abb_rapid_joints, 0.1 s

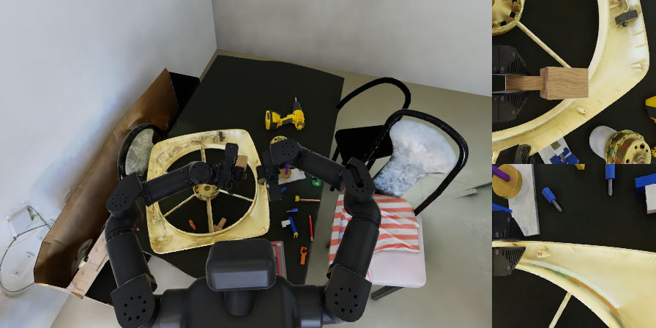R joints -97 -34 103 -79 26 -42 65, 546 -112 103, 30 1 -95, -10 100 -2, 7. L joints -93 30 -94 -92 137 32 61, 564 2 136, 48 -13 -87, -25 -97 1, 18. Camera -105 -22 1185, 57 -1 -82, -4 -100 -2
T_ROB_R: MoveAbsJ [-96.5,-33.6,102.5,-79.3,25.7,-42.0,64.9], vmax, fine, tool0;
T_ROB_R: g_MoveTo 6.8;
T_ROB_L: MoveAbsJ [-92.5,29.9,-93.9,-92.2,137.2,31.5,61.3], vmax, fine, tool0;
T_ROB_L: g_MoveTo 18.1;

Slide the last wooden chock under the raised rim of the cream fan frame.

T_ROB_R: g_MoveTo 0.0;
T_ROB_L: MoveAbsJ [-91.0,29.3,-94.7,-91.3,135.0,30.6,59.9], vmax, fine, tool0;
T_ROB_L: g_MoveTo 0.0;
